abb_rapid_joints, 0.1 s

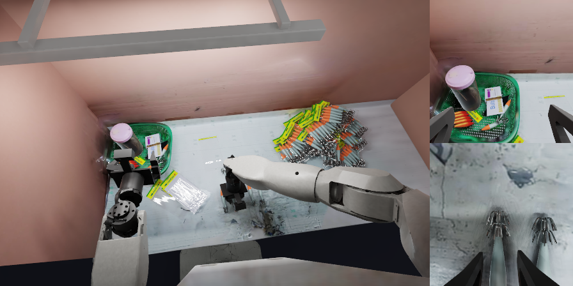R joints -37 -22 92 64 44 47 60, 344 -59 22, -42 -6 -91, -14 99 0, 32. L joints -32 3 4 -126 3 27 -1, 436 258 370, 92 4 -39, 4 -100 -2, 90. Torso joints -49. Base. Head -6 66. Camera 167 52 977, 44 -5 -90, -8 -100 1
T_ROB_R: MoveAbsJ [-37.5,-22.2,91.8,63.5,44.2,46.9,59.9], vmax, fine, tool0;
T_ROB_R: g_MoveTo 32.2;
T_ROB_L: MoveAbsJ [-32.1,2.9,3.5,-126.0,3.2,26.8,-0.9], vmax, fine, tool0;
T_ROB_L: g_MoveTo 89.5;
Set_torso [-48.5];
Set_base [0.0,0.0,0.0];
Set_head [-5.5,66.0];

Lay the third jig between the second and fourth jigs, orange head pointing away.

T_ROB_R: MoveAbsJ [-37.6,-22.8,91.8,65.2,43.3,46.4,60.7], vmax, fine, tool0;
T_ROB_R: g_MoveTo 33.6;
T_ROB_L: g_MoveTo 89.4;
